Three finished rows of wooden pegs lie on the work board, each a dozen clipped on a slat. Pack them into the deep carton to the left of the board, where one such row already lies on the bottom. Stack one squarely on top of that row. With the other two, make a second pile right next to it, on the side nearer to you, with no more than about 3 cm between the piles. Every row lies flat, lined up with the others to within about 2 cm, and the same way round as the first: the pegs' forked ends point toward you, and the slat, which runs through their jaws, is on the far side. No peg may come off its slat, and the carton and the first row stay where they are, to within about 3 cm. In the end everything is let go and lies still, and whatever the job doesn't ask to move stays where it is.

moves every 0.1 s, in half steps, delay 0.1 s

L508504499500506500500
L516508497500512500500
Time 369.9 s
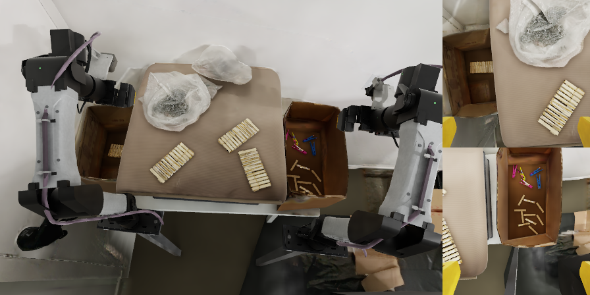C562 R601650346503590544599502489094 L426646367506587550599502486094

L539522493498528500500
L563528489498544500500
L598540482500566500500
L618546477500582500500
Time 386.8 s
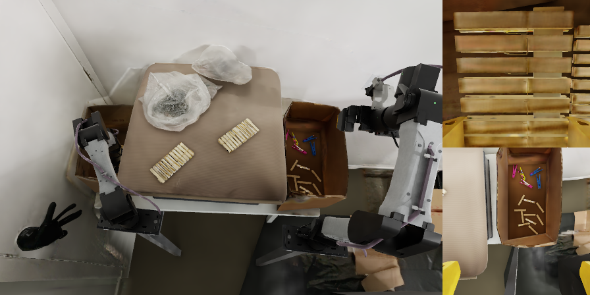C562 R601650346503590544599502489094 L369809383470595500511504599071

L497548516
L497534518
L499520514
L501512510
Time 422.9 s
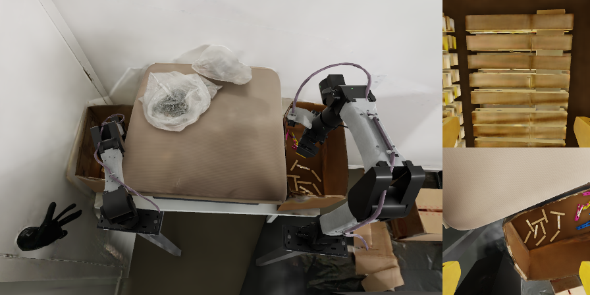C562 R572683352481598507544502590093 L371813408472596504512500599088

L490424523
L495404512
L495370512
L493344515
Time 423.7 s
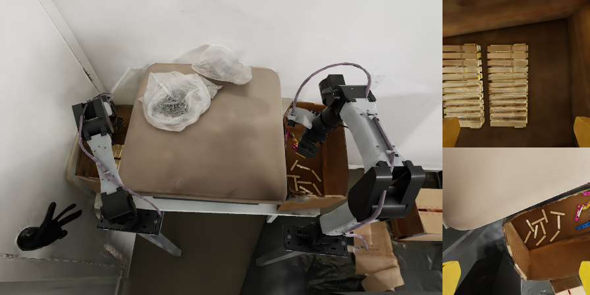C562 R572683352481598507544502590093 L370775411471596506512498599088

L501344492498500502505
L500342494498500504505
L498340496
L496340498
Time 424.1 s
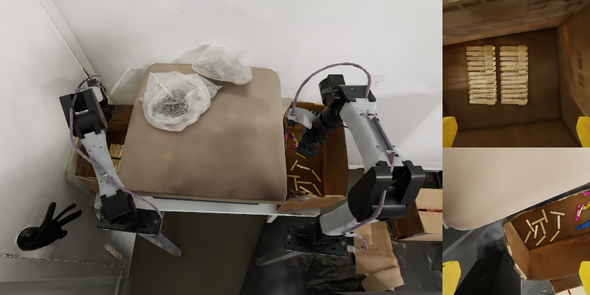C562 R572683352481598507544502590093 L370750409472596503512501599092

L496346498502500504500
L494348506
L491364513506500506500
L491380515508500507500
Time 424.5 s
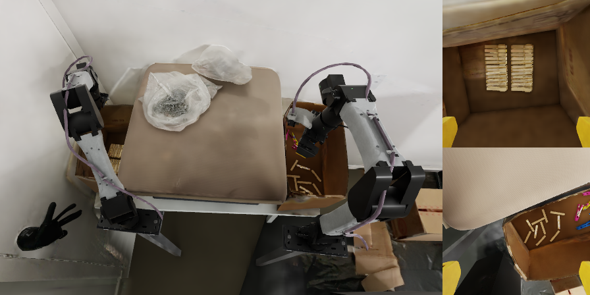C562 R572683352481598507544502590093 L371727407472596499512504599092

L491412513508500507500
L493436509506500506500
L493458508506500504500
L495468508506500504500
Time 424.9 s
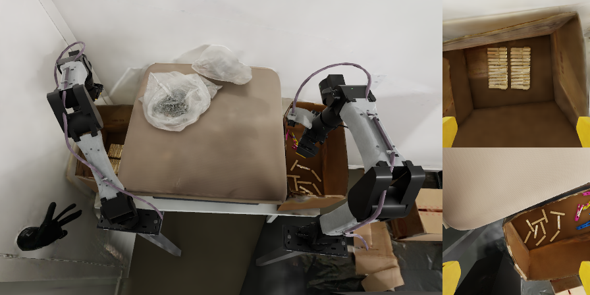C562 R572683352481598507544502590093 L371716408471596500512503599092

L495474508506500504500
L496474506506500504500
L496474506
L496474504
L498476504
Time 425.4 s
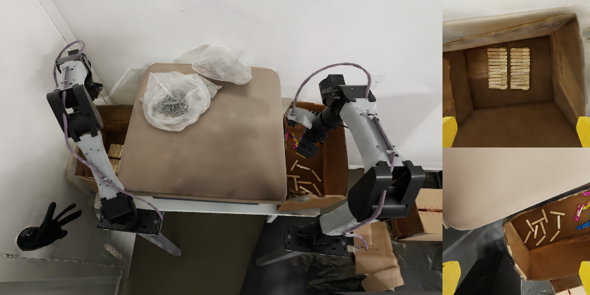C562 R572683352481598507544502590093 L370715408471596501512503599092

L498484504
L500492504
hold
hold
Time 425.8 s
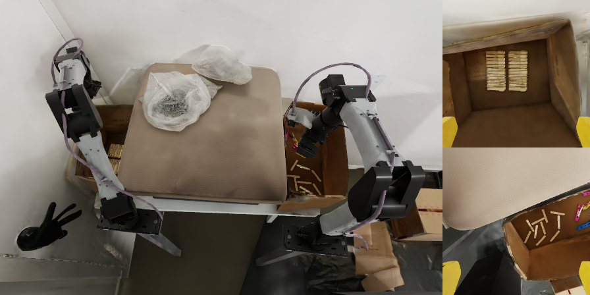C562 R572683352481598507544502590093 L370712408469595502511501599092

hold
hold
hold
hold
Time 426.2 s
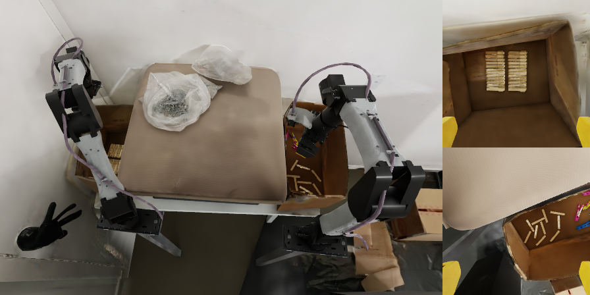C562 R572683352481598507544502590093 L370712409469595502511501599092

hold
hold
hold
hold
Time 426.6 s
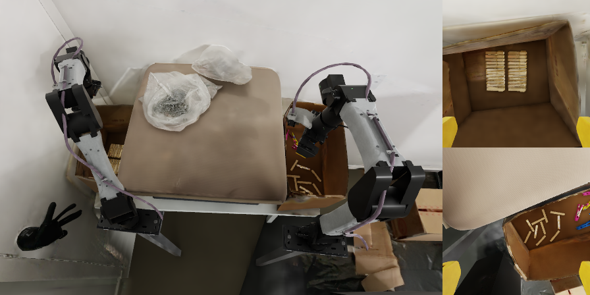C562 R572683352481598507544502590093 L370712409469595503511501599092

hold
hold
hold
hold
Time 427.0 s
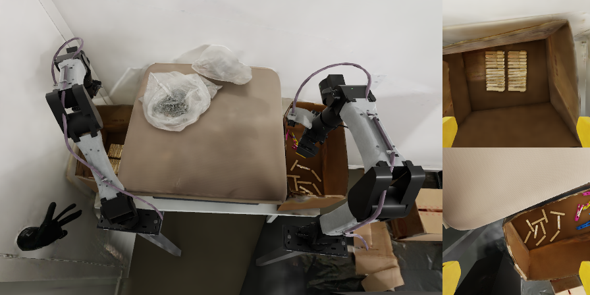C562 R572683352481598507544502590093 L370712409469595503512501599092

done
